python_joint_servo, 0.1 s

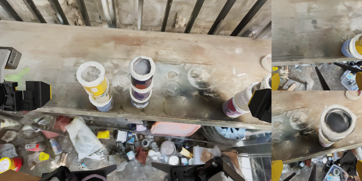R joints -48 46 68 -75 -17 -22, 158 -311 271, 61 -23 -76, -34 -94 2, 94. L joints 32 66 66 -67 25 34, 248 282 209, 52 -17 -84, -16 -98 10, 94. Camera 70 16 571, 41 -4 -91, -5 -100 2
right.servo_j([-0.832, 0.796, 1.195, -1.316, -0.293, -0.392])
right.gripper.move(0.094)
left.servo_j([0.550, 1.157, 1.153, -1.169, 0.436, 0.602])
left.gripper.move(0.094)

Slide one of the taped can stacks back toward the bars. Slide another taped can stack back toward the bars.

right.servo_j([-1.063, 0.644, 0.982, -1.209, -0.472, -0.556])
left.servo_j([0.636, 1.099, 0.948, -1.049, 0.635, 0.813])
